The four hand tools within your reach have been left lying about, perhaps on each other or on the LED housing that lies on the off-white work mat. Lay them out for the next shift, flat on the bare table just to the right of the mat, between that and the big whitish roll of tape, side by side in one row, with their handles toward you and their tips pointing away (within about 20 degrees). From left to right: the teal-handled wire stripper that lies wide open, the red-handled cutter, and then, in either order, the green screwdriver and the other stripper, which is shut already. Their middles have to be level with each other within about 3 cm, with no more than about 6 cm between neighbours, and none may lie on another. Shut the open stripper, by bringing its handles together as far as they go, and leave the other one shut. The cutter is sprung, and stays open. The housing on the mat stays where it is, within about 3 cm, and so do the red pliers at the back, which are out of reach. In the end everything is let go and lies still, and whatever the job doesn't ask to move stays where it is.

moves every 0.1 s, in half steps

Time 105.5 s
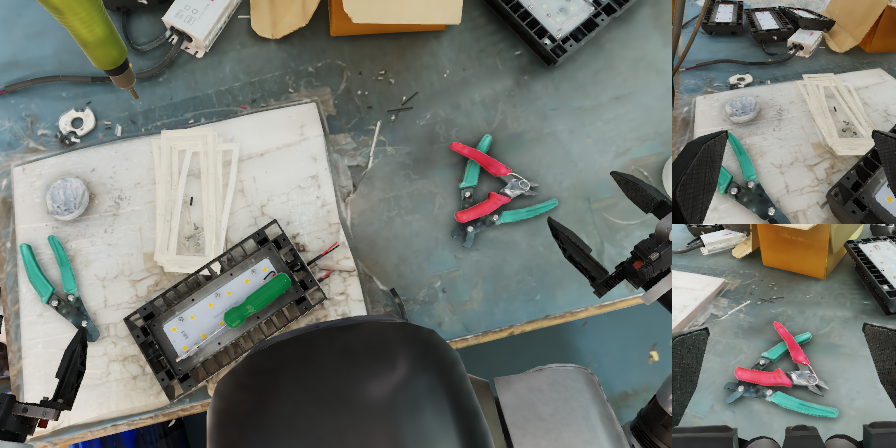C578 R564629284445527579583505556082e566632214 L428630254514526595599494487082e459637195

L493508505492492501482
L488516510484484500482
L484524516474476500489
L479528519469472502500e479488493
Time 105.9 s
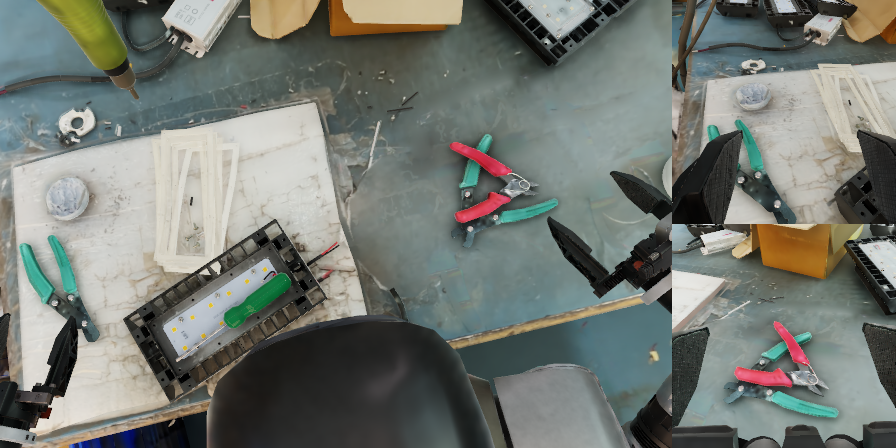C578 R564629284445527579583505556082e566632214 L426633256504536593600493499065e457637195

L477532519468468499500e470486500
L479534519466468497500
L481534519466470495500
L479536517466470495500
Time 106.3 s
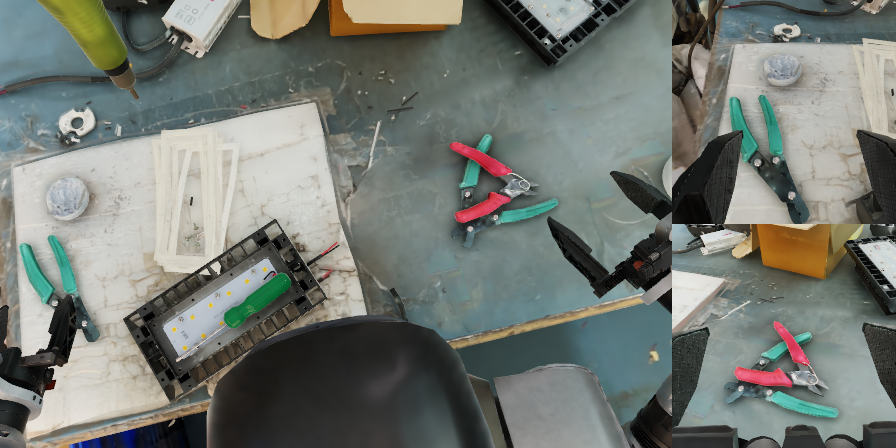C578 R564629284445527579583505556082e566632214 L422639260488554584598494518065e450635197

L476538513464466495500
L476538513464466495500
L485536516465472491500
L500524516474478486500
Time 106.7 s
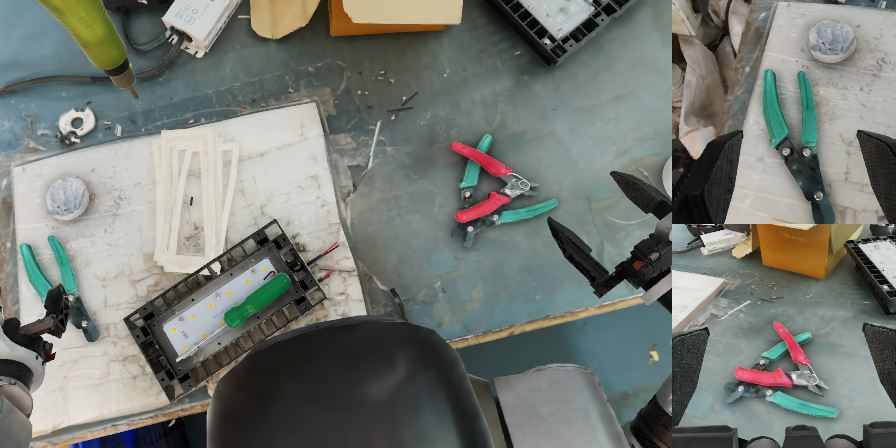C578 R564629284445527579583505556082e566632214 L416645262473570566593501537065e442630201

L502520512478480487500
L505512509488488488500
L501510508491490493500e481468491
L495506509493492495500e479462489
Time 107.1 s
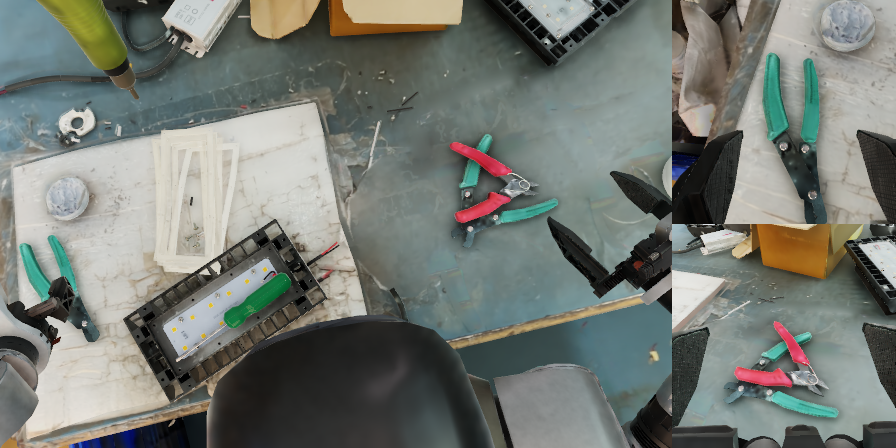C578 R564629284445527579583505556082e566632214 L416648263471577556590501544065e437625202

L494506511493492495500
L494504511497490495500
L495504509495490495500
L493502509494492497500e484468502
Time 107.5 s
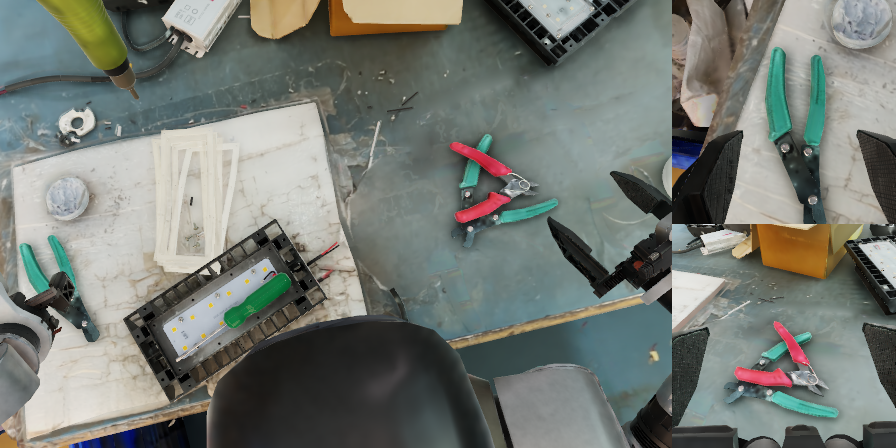C578 R564629284445527579583505556082e566632214 L415650264470581551587502549065e434621202

L493502509494492497500e482466501
L495500505498494498500
L499496508
L497494504
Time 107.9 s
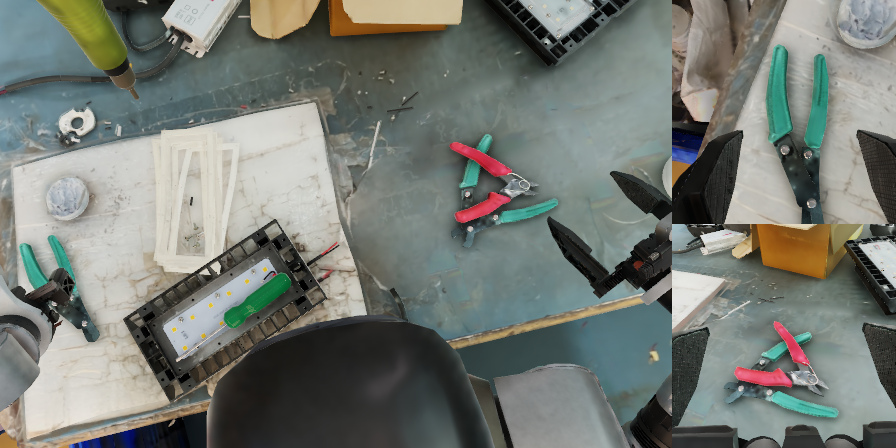C578 R564629284445527579583505556082e566632214 L415651265470582548586502551065e432617202

L497494504
L495492503
L495492503
L497492504
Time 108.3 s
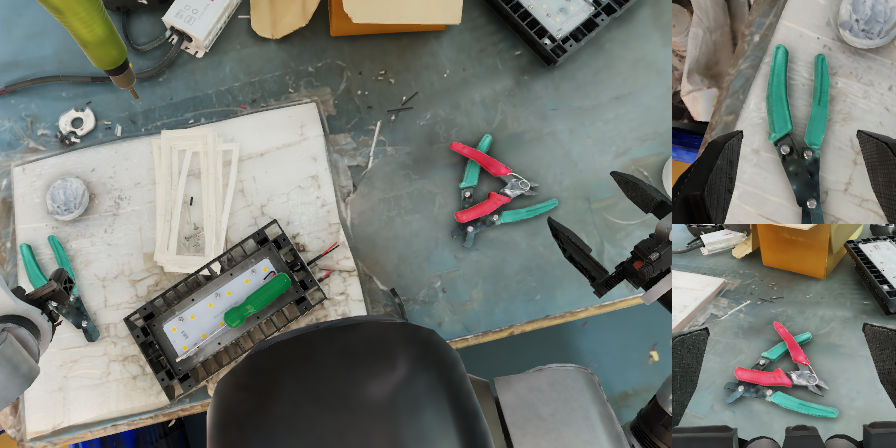C578 R564629284445527579583505556082e566632214 L415651265470582548586502551065e432617202

L497492504
L498494502
L498496502
hold
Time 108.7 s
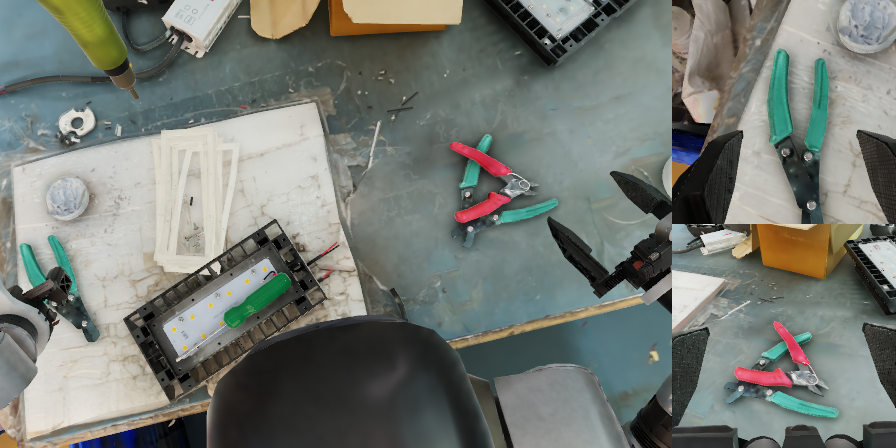C578 R564629284445527579583505556082e566632214 L414650265469582549586501551065e432617202

hold
hold
L497520506504500499500
L496538512508502499500
L493552509
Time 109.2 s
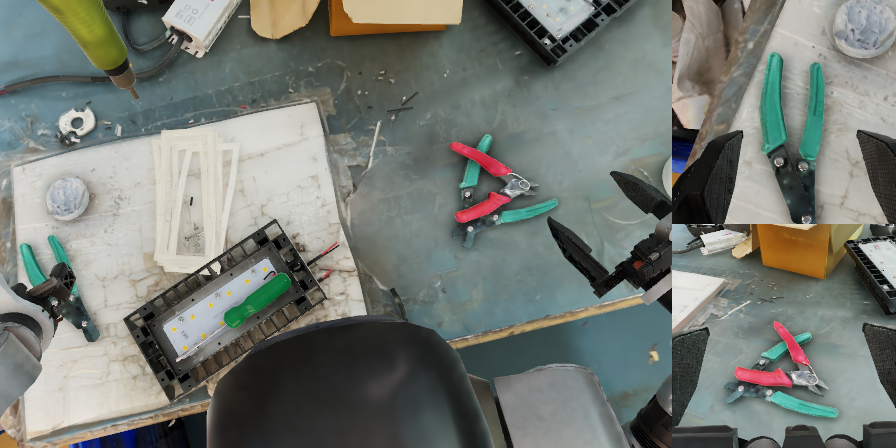C578 R564629284445527579583505556082e566632214 L414653267471580552586498551065e434620202

L496552501
L498544500
L498540500
L500530500
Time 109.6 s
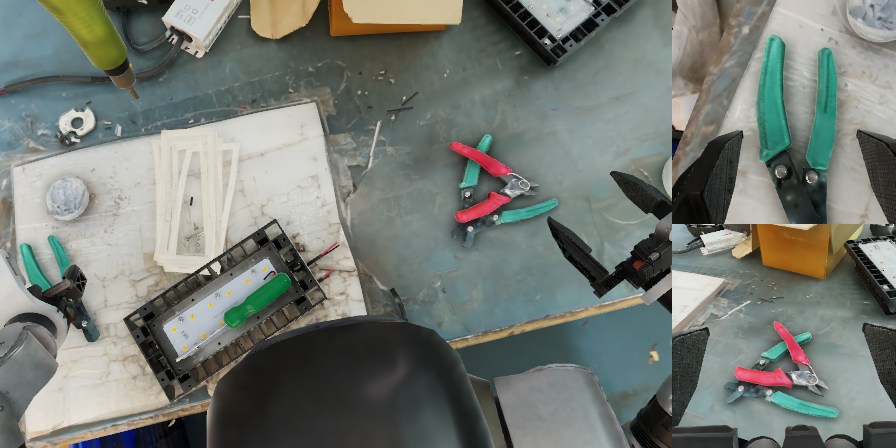C578 R564629284445527579583505556082e566632214 L414660267471580552586499551065e436624202

L500524498
L502514498
L502510498
L503508496
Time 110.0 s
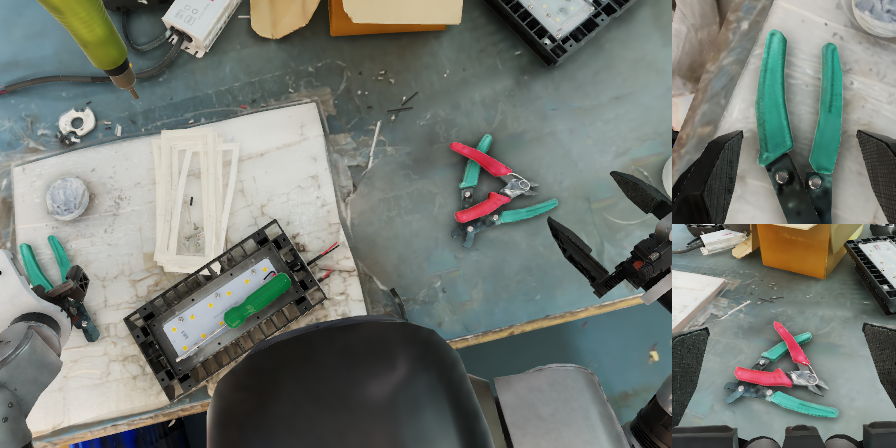C578 R564629284445527579583505556082e566632214 L413662267470580552586499551065e436625202

L503508496
L503506496498500498460
L505508497498500498460
L504506499498500498460
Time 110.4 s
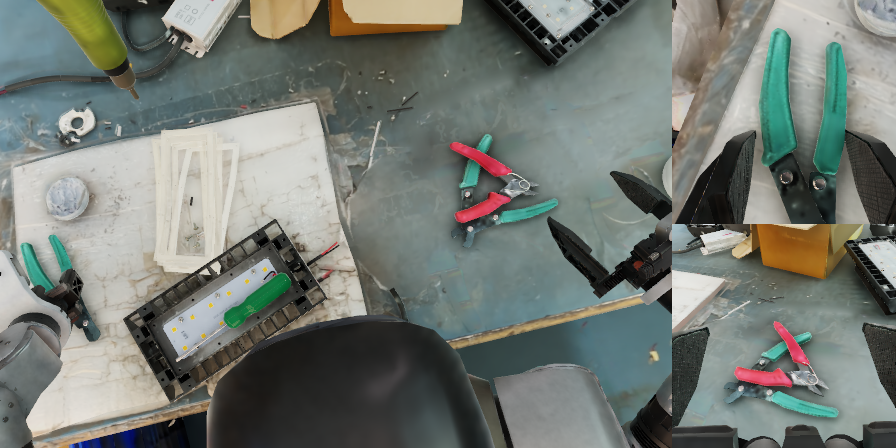C578 R564629284445527579583505556082e566632214 L413662267470580552586499551049e437625202

L504504499498500500460
L504504499498500498460
L504504499500502498460
L504496499
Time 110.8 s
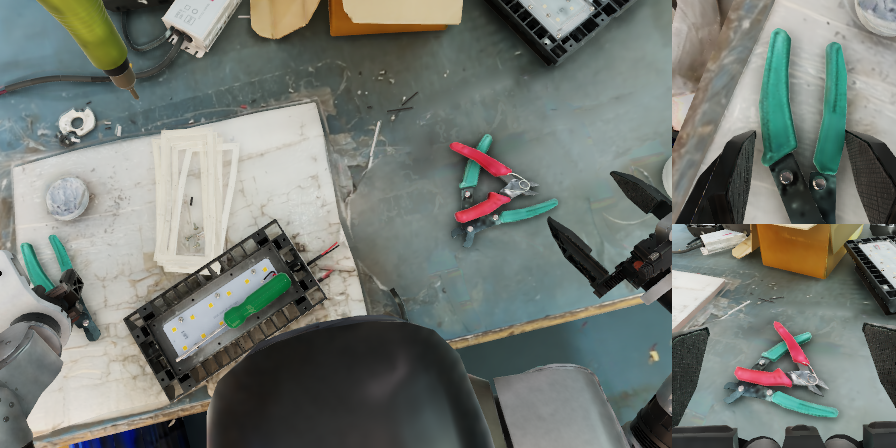C578 R564629284445527579583505556082e566632214 L413662267470580552586499551049e436625202

L502488498
L502470498
L502454500
L497434504
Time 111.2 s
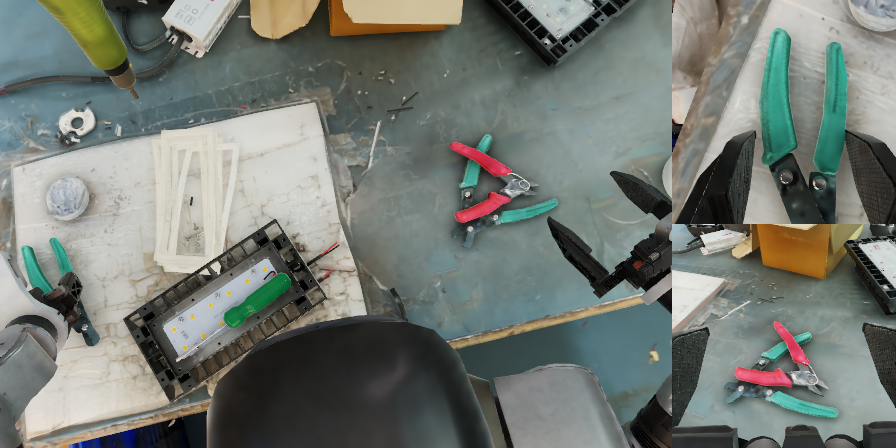C578 R564629284445527579583505556082e566632214 L414659266472582550586499551049e435623202

L497422508
L497442508
L499466508
L495484505
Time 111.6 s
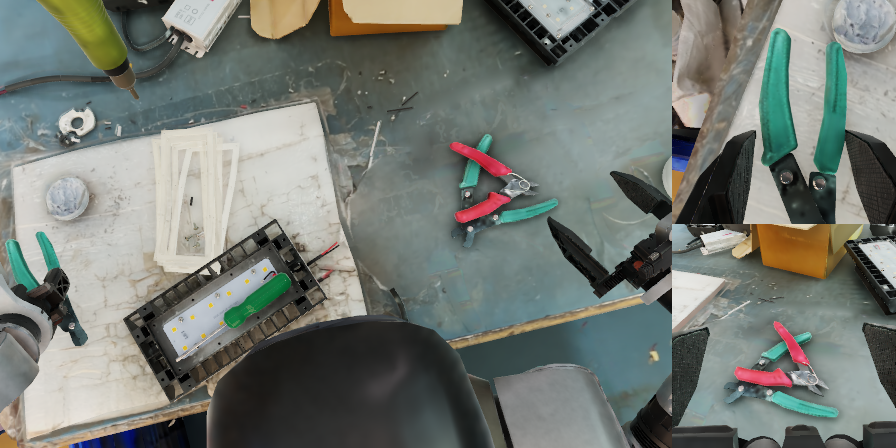C578 R564629284445527579583505556082e566632214 L415652266472581551587498550049e433620203

L493486505
L493486505
L493486505
L495490505
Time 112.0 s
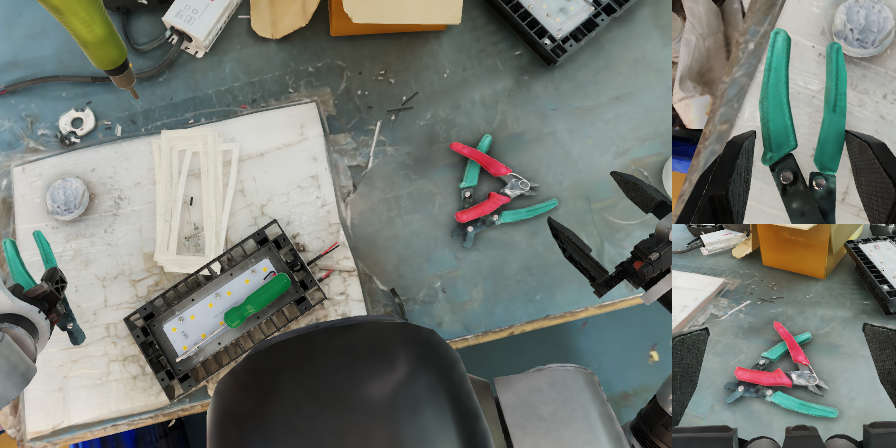C578 R564629284445527579583505556082e566632214 L414651266472581552587498550049e433620203

L497492504
L497496504
hold
hold
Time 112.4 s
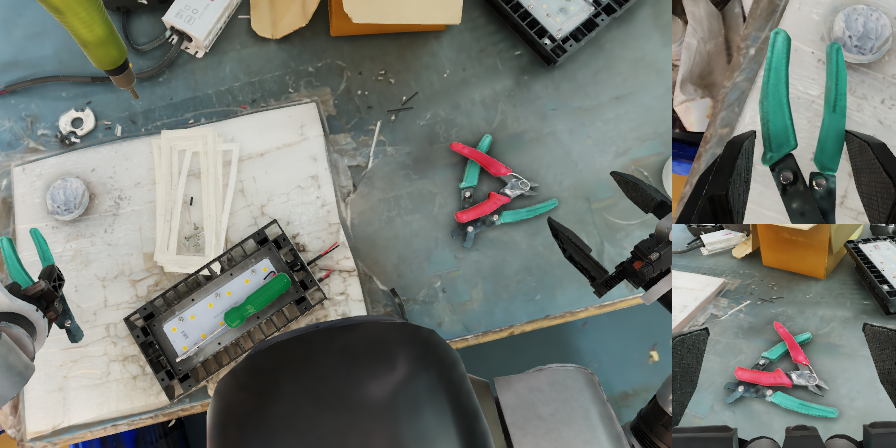C578 R564629284445527579583505556082e566632214 L414650267471580552586498551049e433618203

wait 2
L512480500498508502490
L526458500498518502490
L550460501500534498490
L566470508503540496490
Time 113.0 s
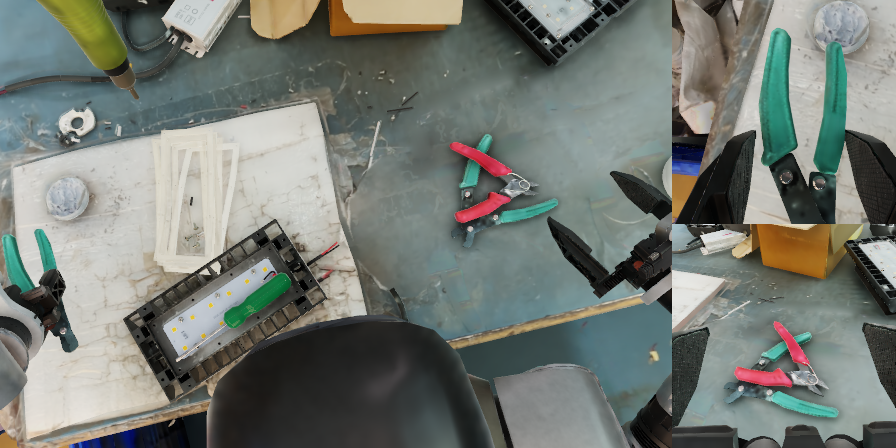C578 R564629284445527579583505556082e566632214 L418645266476581554592501539049e431611201

L573482513505544495490e497478492
L570492502500546498490e499480492
L566498502500546500490
L564498503502546500490
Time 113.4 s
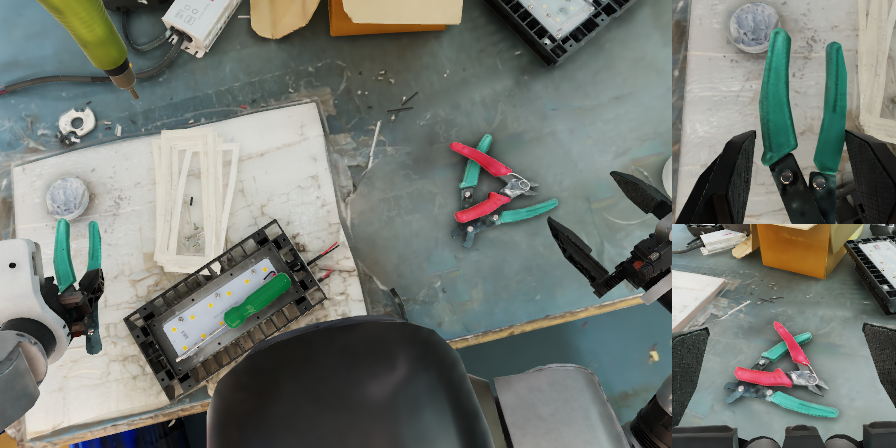C578 R564629284445527579583505556082e566632214 L431643268495580560599498512049e430608200

L563502499500546502490
L563504499498546502490
L563506495498544502490e495486505
L563508495496544501490e493480507
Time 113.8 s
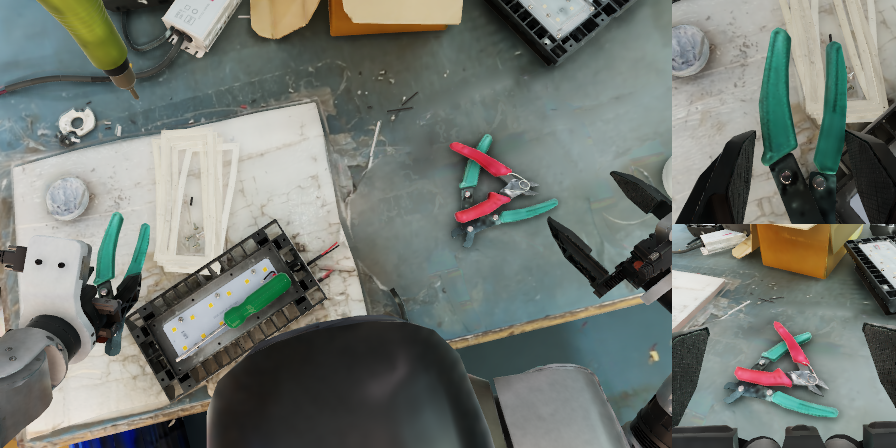C578 R564629284445527579583505556082e566632214 L442643268511580559599499483049e430608202

L565506498498546500490
L566504502500546498490
L565506499500544500490
L565508498498544500490
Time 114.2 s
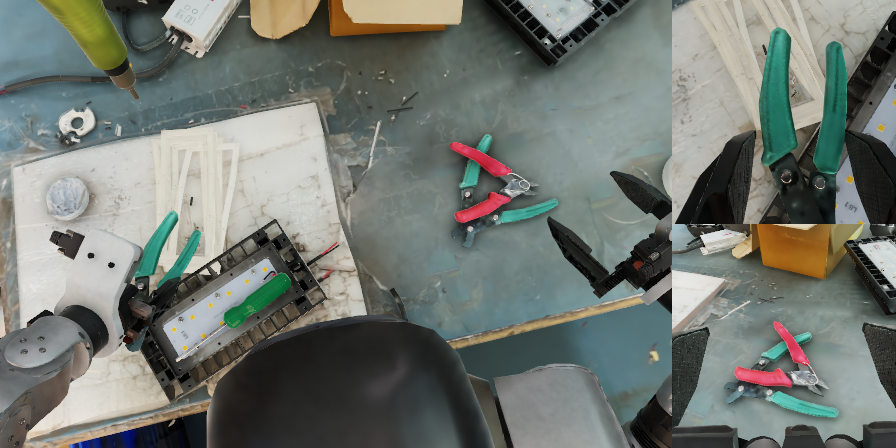C578 R564629284445527579583505556082e566632214 L454643269527580554590499456049e428605205

L565508498498544500490
L565508498498544500490
L565508498498546498490
L565508496496546497490
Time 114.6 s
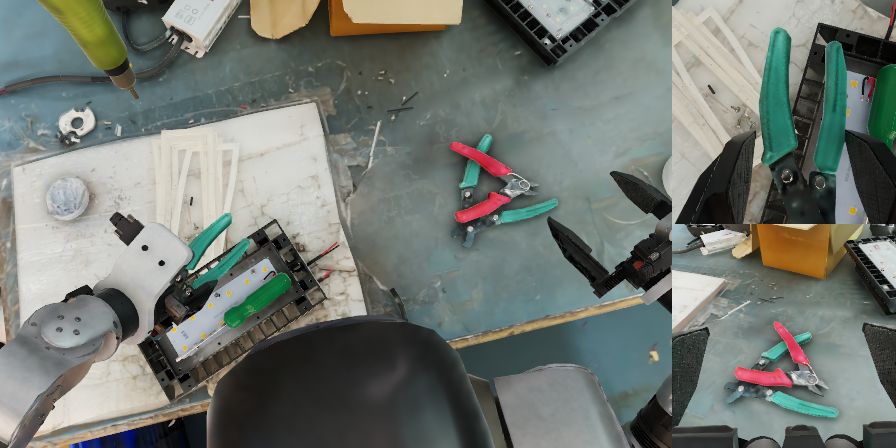C578 R564629284445527579583505556082e566632214 L465642269540580545573501432049e426600212

L566510494496544497490e496456552
L566514490492542497490e495508558
L567522482488542496490
L564530479484544500490
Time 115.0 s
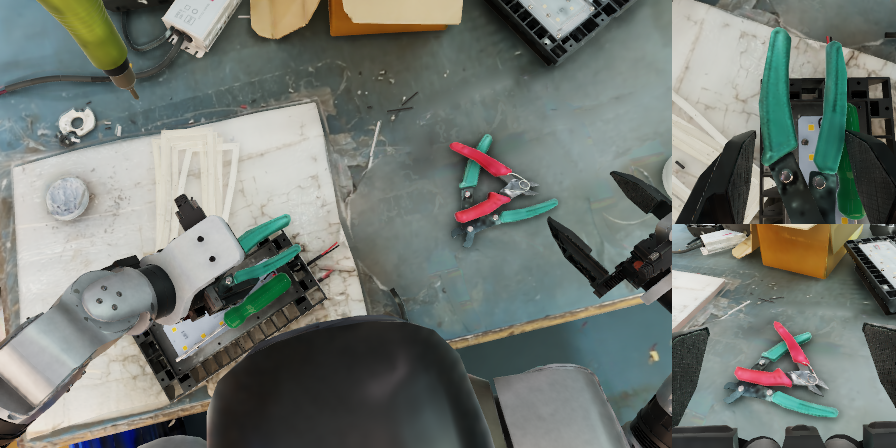C578 R564629284445527579583505556082e566632214 L479641270553578533551502414049e426600223

L553526482487542504490
L554518490491542505490
L553516494495542505490
L555512498497544506490
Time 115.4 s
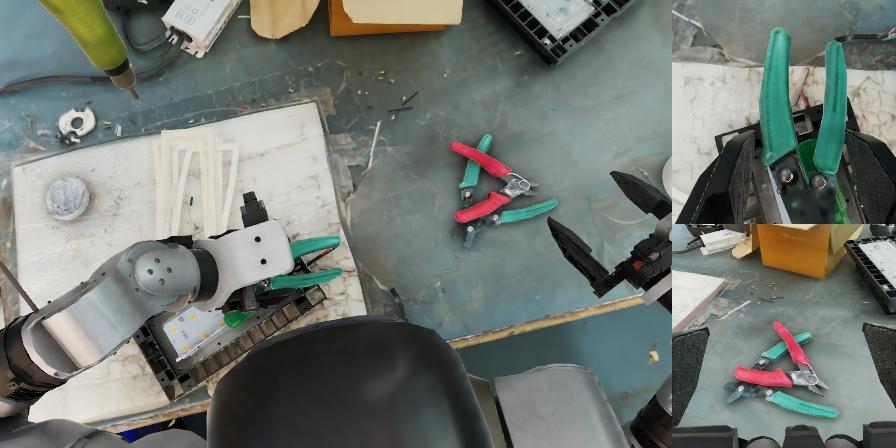C578 R564629284445527579583505556082e566632214 L490642268559579515524500403049e429607237

L555512498497544506490
L557510500497544504490
L559510501497544504490
L559508501498544502490
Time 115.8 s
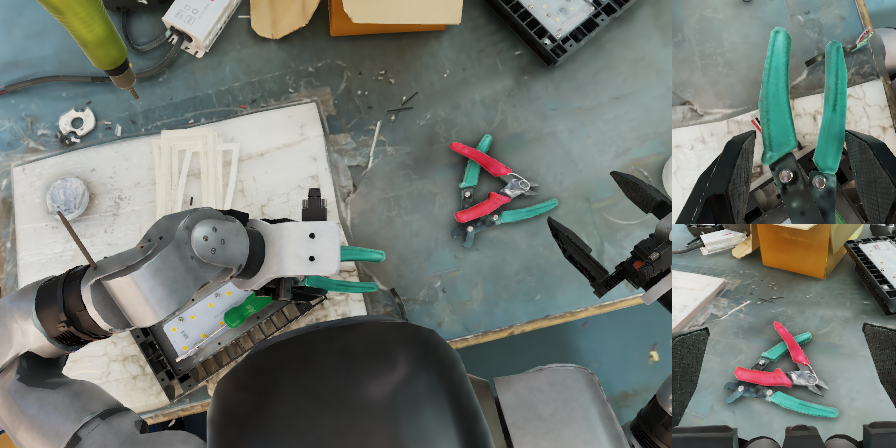C578 R564629284445527579583505556082e566632214 L501643268560580497496499400049e436608249

L559508501500544502490
L558508503500544502490
L560506503502546502490
L560504505502546502490
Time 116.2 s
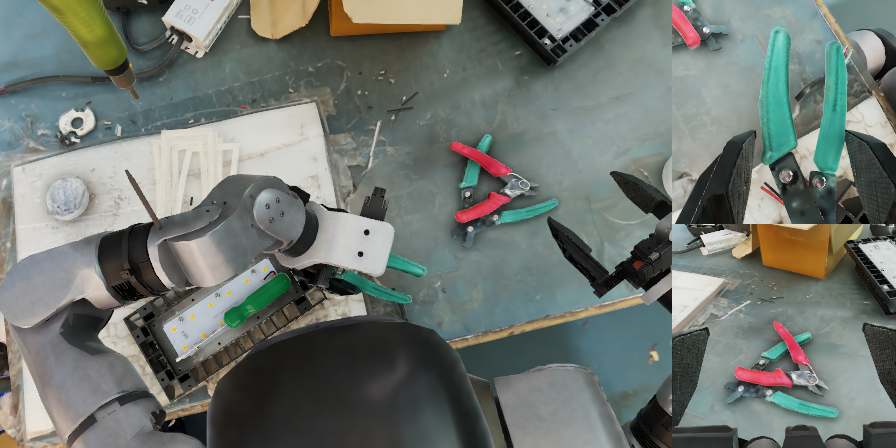C578 R564629284445527579583505556082e566632214 L511644268557580480469498405049e446607259

L560504505504546503490
L562504505504546503490
L560506505504544503490
L558508507504544503490
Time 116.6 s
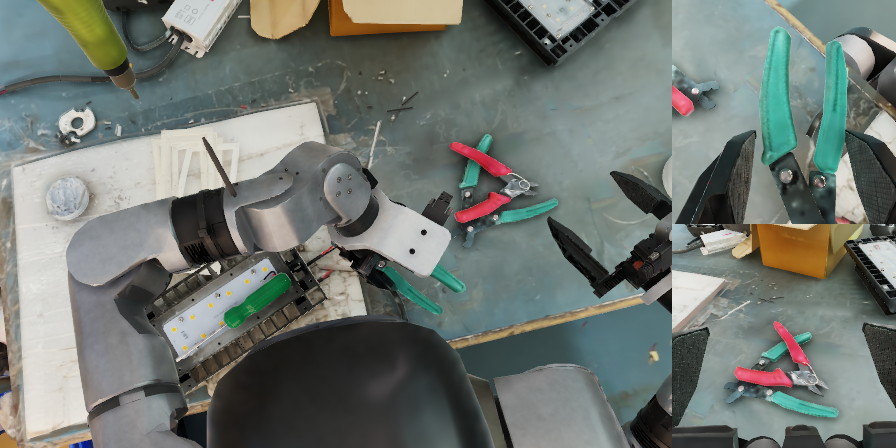C578 R564629284445527579583505556082e566632214 L523644267549580465444498417049e458607265

L553518508504540503490
L549528507504538501490
L539546508504532501490
L531554509504526501490
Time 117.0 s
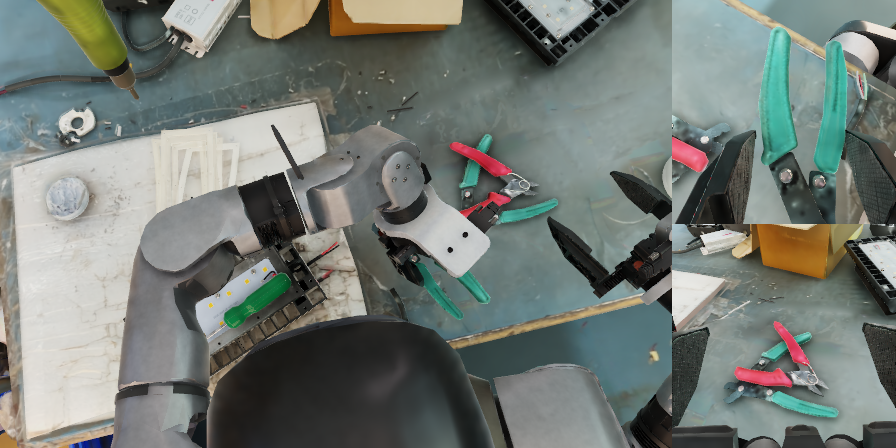C578 R564629284445527579583505556082e566632214 L531650268541580456427499431049e471609267

L518544505504516503490
L510540503504510503490
L506536499502508502490
L507536497502506500490
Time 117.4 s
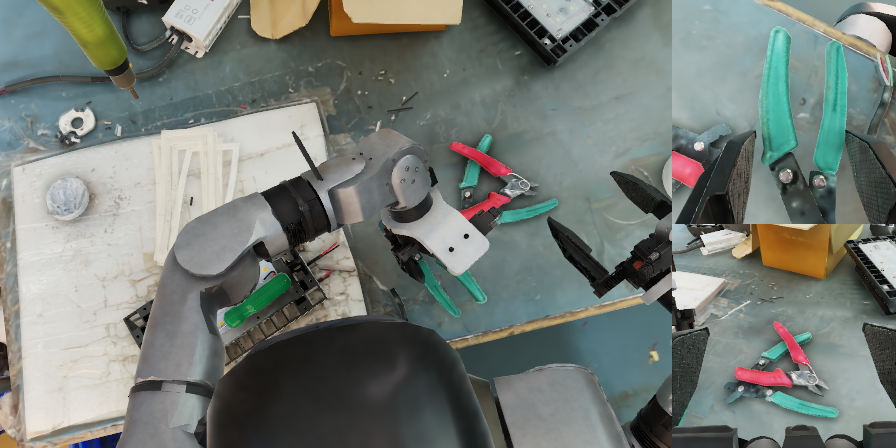C578 R564629284445527579583505556082e566632214 L533657269539580454424499435049e476612266

L506524499502506500490
L507520497
L507518497
L505516495e510496499
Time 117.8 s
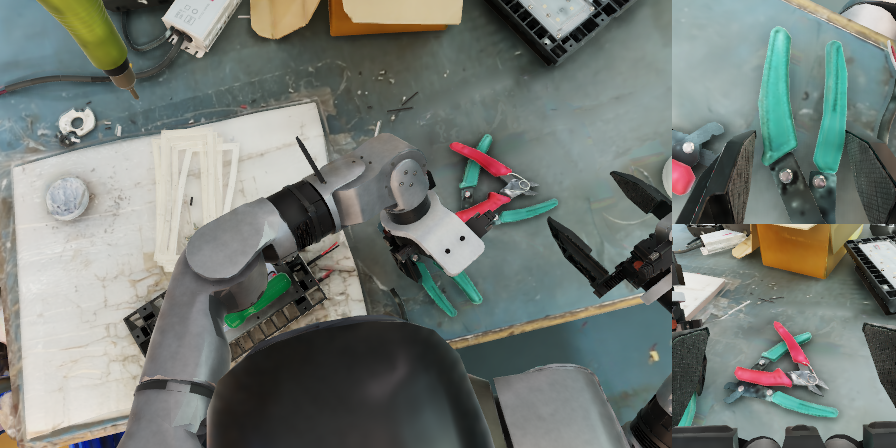C578 R564629284445527579583505556082e566632214 L533661269538581454424499435049e477614265

L505514495e510494501
L505510493
L507508493
L509508493
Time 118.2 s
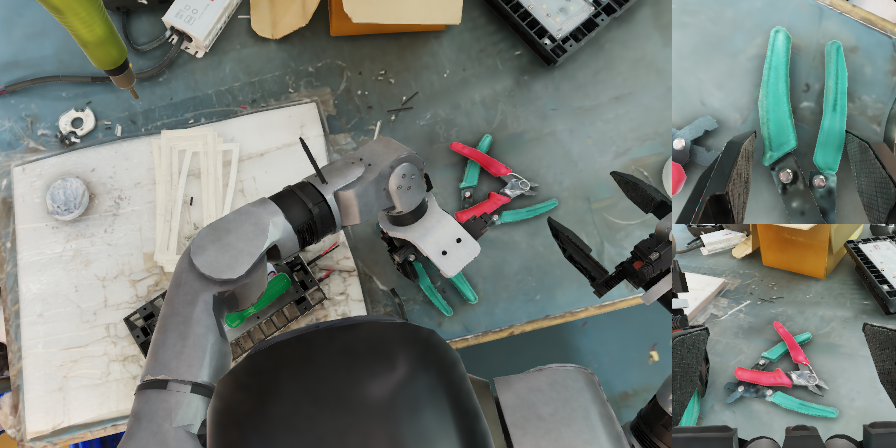C578 R564629284445527579583505556082e566632214 L532664270537581455424499435049e478614265

L509510493
L507506495
L505502495
L505500495
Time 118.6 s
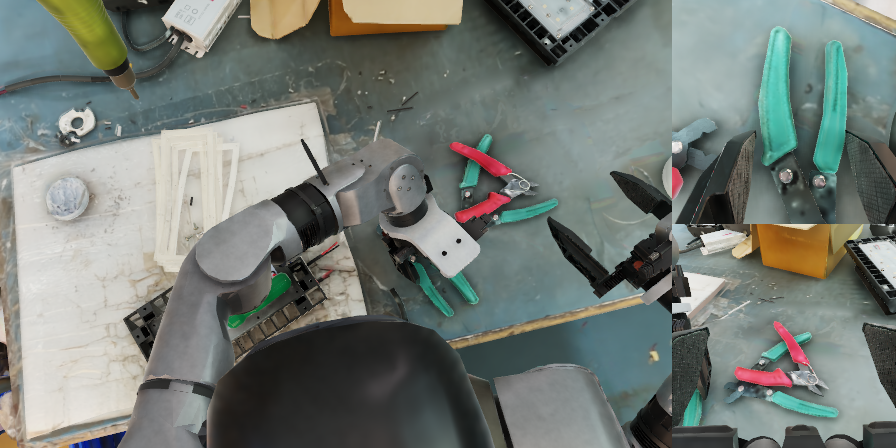C578 R564629284445527579583505556082e566632214 L533665269538581455424499435049e479615265

L505500495
L505500493
L505500495
L505498495
hold
